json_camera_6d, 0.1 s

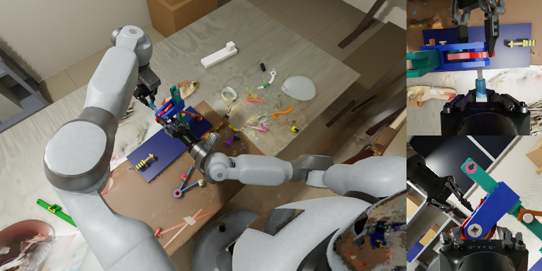R -153 -74 833, -69 -63 36, 50 -7 86, 70. L -211 -125 845, -6 37 93, -74 61 -29, 20. Camera 960, 0 -44 -90
{"right": {"position": [-0.153, -0.074, 0.833], "rotation": [0.517, -0.776, -0.360, 0.502, -0.066, 0.862], "gripper": 0.070}, "left": {"position": [-0.211, -0.125, 0.845], "rotation": [0.670, 0.702, -0.242, -0.740, 0.607, -0.289], "gripper": 0.020}}

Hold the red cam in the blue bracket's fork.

{"right": {"position": [-0.153, -0.074, 0.833], "rotation": [0.518, -0.775, -0.361, 0.502, -0.067, 0.862], "gripper": 0.028}, "left": {"position": [-0.208, -0.122, 0.843], "rotation": [0.670, 0.703, -0.240, -0.740, 0.606, -0.291], "gripper": 0.000}}
